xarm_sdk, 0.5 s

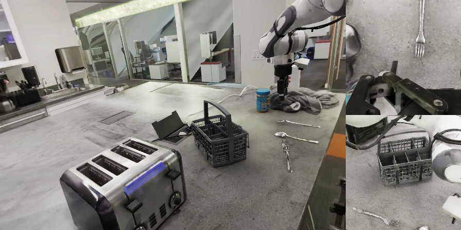R 471 -535 133, -7 -1 -100, -8 100 0, 88. Camera 229 567 504, 62 -70 -36, -78 -62 -13
arm.set_servo_cartesian([471.4, -534.8, 133.1, -180.0, -3.8, -175.3])
arm.set_gripper_position(847)

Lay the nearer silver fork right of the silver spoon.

arm.set_servo_cartesian([469.8, -532.8, 136.8, -180.1, -3.8, -175.4])
arm.set_gripper_position(846)
